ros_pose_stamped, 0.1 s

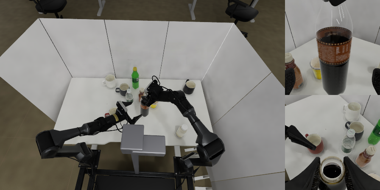R 297 -28 360, 36 69 -62, 88 -48 -2, 30. L 246 27 275, 62 -73 -29, -76 -65 0, 100. Camera -172 -34 1083, 55 3 -84, 7 -100 2
right_pose: {position: {x: 0.2972, y: -0.0276, z: 0.3598}, orientation: {x: -0.776, y: -0.456, z: -0.370, w: 0.230}}
right_gripper: {position: 0.0299}
left_pose: {position: {x: 0.2459, y: 0.0270, z: 0.2745}, orientation: {x: 0.729, y: -0.339, z: 0.540, w: 0.250}}
left_gripper: {position: 0.0998}

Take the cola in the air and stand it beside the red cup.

right_pose: {position: {x: 0.2971, y: -0.0276, z: 0.3598}, orientation: {x: -0.776, y: -0.455, z: -0.370, w: 0.231}}
right_gripper: {position: 0.0000}
left_pose: {position: {x: 0.2594, y: 0.0107, z: 0.2749}, orientation: {x: 0.729, y: -0.339, z: 0.540, w: 0.249}}
